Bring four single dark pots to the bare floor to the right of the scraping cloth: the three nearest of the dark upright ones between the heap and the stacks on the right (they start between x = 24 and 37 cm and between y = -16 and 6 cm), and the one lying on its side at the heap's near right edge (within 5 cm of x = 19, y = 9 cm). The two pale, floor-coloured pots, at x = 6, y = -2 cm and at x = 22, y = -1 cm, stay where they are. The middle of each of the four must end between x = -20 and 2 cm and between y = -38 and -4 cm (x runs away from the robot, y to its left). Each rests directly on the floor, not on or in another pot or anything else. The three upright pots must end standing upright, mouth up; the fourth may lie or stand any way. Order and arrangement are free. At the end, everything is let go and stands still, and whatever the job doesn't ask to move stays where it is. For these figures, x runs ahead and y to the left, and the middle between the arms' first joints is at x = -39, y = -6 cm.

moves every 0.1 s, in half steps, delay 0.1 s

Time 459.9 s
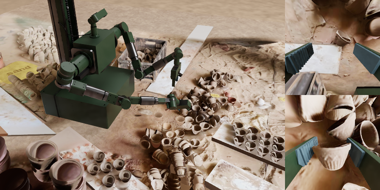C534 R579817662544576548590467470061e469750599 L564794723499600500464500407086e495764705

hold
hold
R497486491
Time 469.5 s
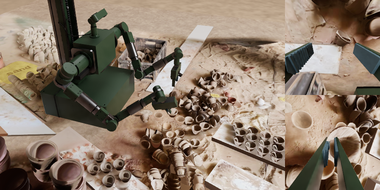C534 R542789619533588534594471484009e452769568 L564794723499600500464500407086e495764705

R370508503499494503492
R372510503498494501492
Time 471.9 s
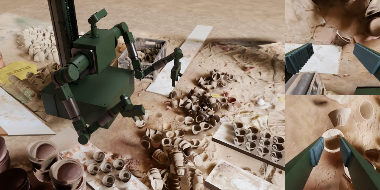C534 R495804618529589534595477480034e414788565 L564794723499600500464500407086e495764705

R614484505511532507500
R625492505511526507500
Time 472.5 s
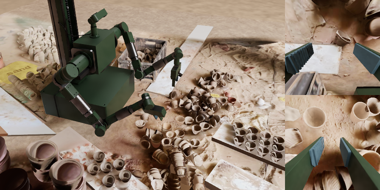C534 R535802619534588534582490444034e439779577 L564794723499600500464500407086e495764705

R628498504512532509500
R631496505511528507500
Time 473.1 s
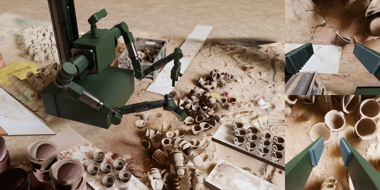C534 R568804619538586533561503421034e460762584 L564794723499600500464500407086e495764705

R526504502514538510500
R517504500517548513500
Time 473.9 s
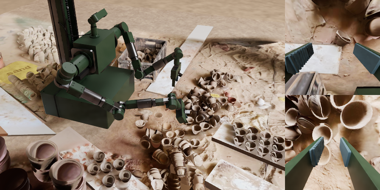C534 R576806619543587525496530405034e463758592 L564794723499600500464500407086e495764705

Re500502489
hold
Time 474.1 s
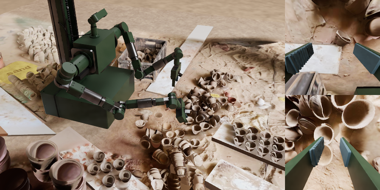C534 R576806621543587526496530405034e464758592 L564794723499600500464500407086e495764705

hold
hold
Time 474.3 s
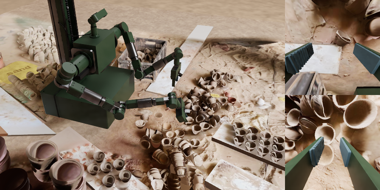C534 R576806621543587526496530405034e464758591 L564794723499600500464500407086e495764705

hold
hold
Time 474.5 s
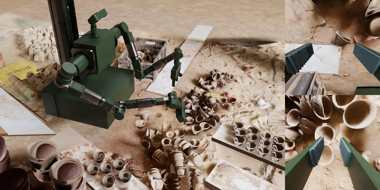C534 R576806621543587526496530405034e464757591 L564794723499600500464500407086e495764705

R510516503502510499500
R518534504501518497500
R520540508499512498500
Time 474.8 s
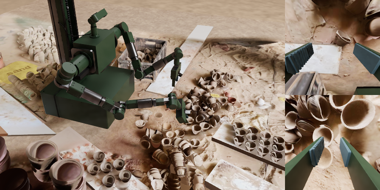C534 R578808619545586524491531405034e464757592 L564794723499600500464500407086e495764705

R520540510
R519536510
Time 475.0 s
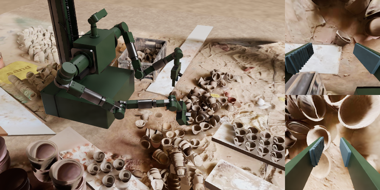C534 R580813620546586522487531406034e464757592 L564794723499600500464500407086e495764705

R516532509
R510516505500500500466
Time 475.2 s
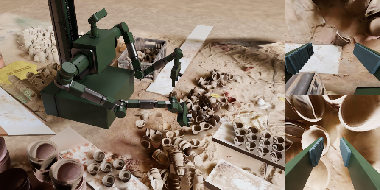C534 R582817621546586521487530406034e466755593 L564794723499600500464500407086e495764705

R503504501500500500466
R503498501500500500482
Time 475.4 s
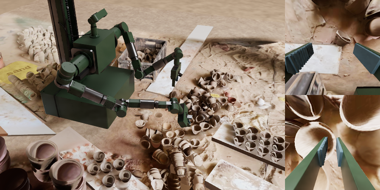C534 R583818622546586522487531406014e467753593 L564794723499600500464500407086e495764705

R500500500500500500492
R500500500500500500492
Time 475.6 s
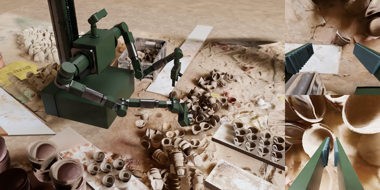C534 R583817622546586522487531406009e467753593 L564794723499600500464500407086e495764705

R500502500500500500493
hold
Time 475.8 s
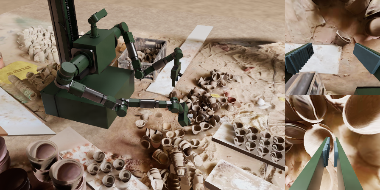C534 R583817622546586522487531406009e467753593 L564794723499600500464500407086e495764705

hold
R497486499
R497470499499500503493
R498446501
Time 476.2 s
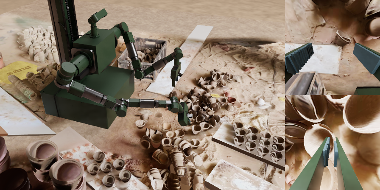C534 R582816622545586522487531406009e467753593 L564794723499600500464500407086e495764705

R500426500
R502434499
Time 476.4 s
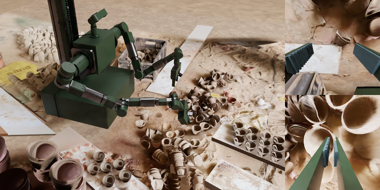C534 R582809621544587521487530406009e468752593 L564794723499600500464500407086e495764705

R503452501
R503476501
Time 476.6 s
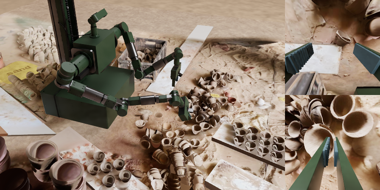C534 R582802621545587521487530406008e468751593 L564794723499600500464500407086e495764705

R503492501
hold
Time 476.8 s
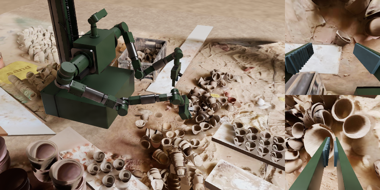C534 R583801621545587521487530405008e469751593 L564794723499600500464500407086e495764705

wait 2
R488484485500498500493
R475470471
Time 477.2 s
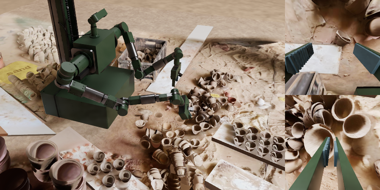C534 R581799622545587522488530405008e468752593 L564794723499600500464500407086e495764705

R451458451499494503493
R431450437497492503493
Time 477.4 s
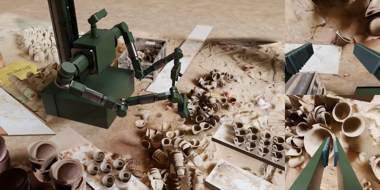C534 R579795619544587522489530405008e467754591 L564794723499600500464500407086e495764705

R414456437499496503493
R396466439499496503493
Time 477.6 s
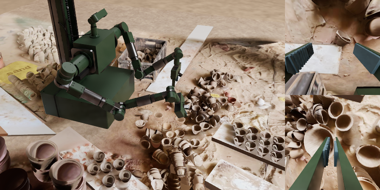C534 R568789610543588523491529405008e462760587 L564794723499600500464500407086e495764705

R385482449
R379492458e431564467
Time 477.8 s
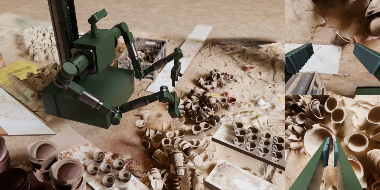C534 R559786606542588523492528404008e457765585 L564794723499600500464500407086e495764705

R378502466501498502493e428560470
R379506468
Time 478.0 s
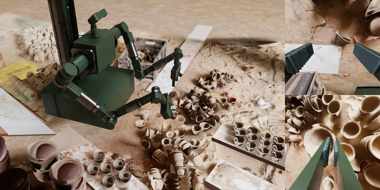C534 R546785602542588523493528404008e450771582 L564794723499600500464500407086e495764705

R375504470
R377502469498498501493
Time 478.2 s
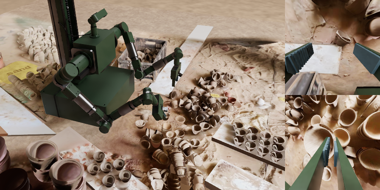C534 R533785599541588523493528404008e442777579 L564794723499600500464500407086e495764705

R375506470
R375510470
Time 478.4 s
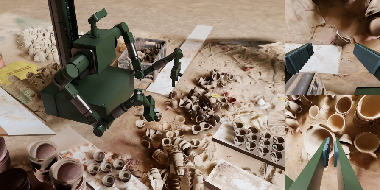C534 R519786596541588523494528404008e433782577 L564794723499600500464500407086e495764705

R384528477
R393546485499498503493
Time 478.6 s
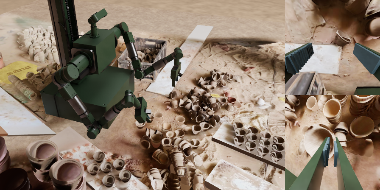C534 R506787593541588523494528404008e424786576 L564794723499600500464500407086e495764705

R423572497e387528487
R451588505e386522495
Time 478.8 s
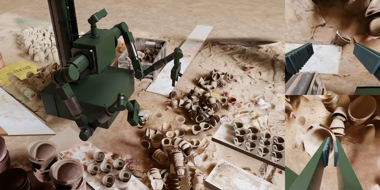C534 R496793592540589523495527404008e412790575 L564794723499600500464500407086e495764705

R469586509
R479584512
